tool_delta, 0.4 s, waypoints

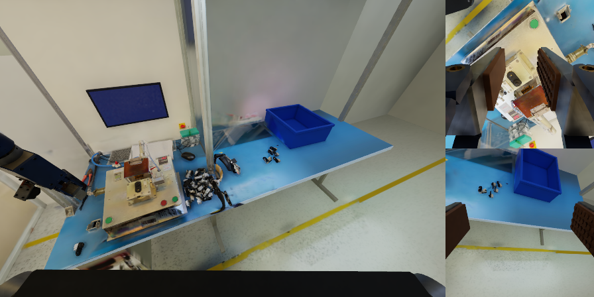R 503 62 307, -1 63 78, 87 -38 32, 75. L -410 360 245, -10 97 23, -96 -16 25, 27. Base. Head 0 39. Camera 761, 0 64 77, 100 0 0

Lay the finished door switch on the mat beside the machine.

R500500500500500500500 L500500500500499500502 B519494492
